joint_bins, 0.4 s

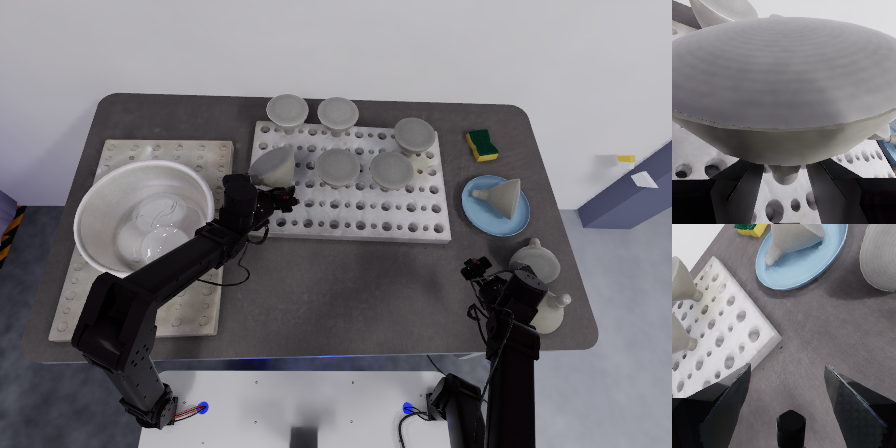R joints -25 50 31 -21 -12 32, 273 -394 133, 75 -13 -65, -56 -65 -51, 60. L joints -25 106 65 17 9 -32, 472 53 144, 74 -52 -41, -26 -80 55, 33. Camera 2 -2 925, 44 -7 -90, -2 -100 7

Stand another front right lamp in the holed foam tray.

95 124 139 106 128 92 169 129 142 147 114 119 155 0
